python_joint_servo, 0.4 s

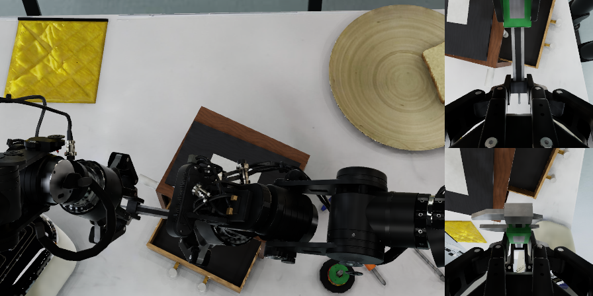R joints 98 -16 -9 98 -81 37 -6, 335 55 210, 22 45 -86, -96 24 -12, 28. L joints -115 22 59 -93 -73 -5 25, 357 132 183, 5 -30 -95, -96 25 -13, 22. Camera 101 5 1175, 33 -1 -94, -3 -100 0
right.servo_j([1.708, -0.285, -0.151, 1.717, -1.422, 0.649, -0.112])
right.gripper.move(0.028)
left.servo_j([-2.003, 0.380, 1.025, -1.623, -1.283, -0.083, 0.436])
left.gripper.move(0.022)

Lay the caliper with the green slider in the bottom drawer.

right.servo_j([1.716, -0.340, -0.155, 1.766, -1.431, 0.649, -0.102])
right.gripper.move(0.000)
left.servo_j([-2.003, 0.380, 1.025, -1.622, -1.282, -0.083, 0.436])
left.gripper.move(0.000)
